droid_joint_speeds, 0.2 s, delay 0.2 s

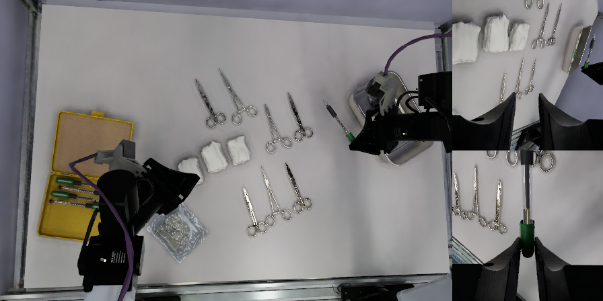R joints 4 117 105 -67 -31 -21, 396 -198 139, 11 53 -84, 49 -77 -41, 15. L joints -2 72 45 -20 29 -55, 311 191 167, 60 -50 -63, 39 -51 77, 24. Camera 303 199 850, 10 -13 -99, -1 -99 13

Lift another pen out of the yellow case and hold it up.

[-0.08, -0.03, -0.02, 0.05, 0.14, -0.10, 1.00, 0.31, 0.09, 0.22, -0.45, -0.18, 0.14, 0.69]
